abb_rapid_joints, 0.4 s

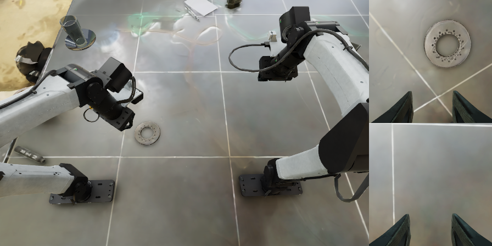R joints 0 83 74 -62 0 0, 317 -310 187, 33 0 -94, 0 -100 0, 45. L joints -36 76 58 -62 0 1, 199 166 130, 13 -9 -99, -60 -80 0, 44. Camera -111 -19 708, 46 -2 -89, -4 -100 0
T_ROB_R: MoveAbsJ [0.2,82.8,73.9,-61.9,0.2,0.0], vmax, fine, tool0;
T_ROB_R: g_MoveTo 44.7;
T_ROB_L: MoveAbsJ [-35.7,75.8,57.5,-62.4,-0.2,1.1], vmax, fine, tool0;
T_ROB_L: g_MoveTo 43.9;

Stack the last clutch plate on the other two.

Stop;
